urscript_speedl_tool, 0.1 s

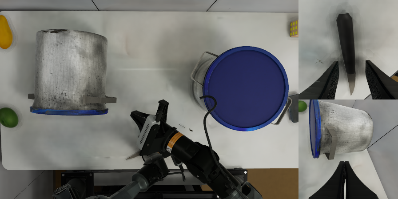R -23 772 -103, -72 55 43, 25 -37 89, 0. L 17 1072 -279, -11 99 -3, 46 2 -89, 39. Camera 1097, 2 100 -8, 100 -2 0

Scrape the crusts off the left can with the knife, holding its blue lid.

speedl(in_tool([0.162, -0.022, 0.224, 0.27, 0.27, -0.93]), a=5) # right
rq_move(255) # right
speedl(in_tool([0.000, 0.004, 0.001, 0.00, 0.00, 0.00]), a=5) # left
rq_move(157) # left
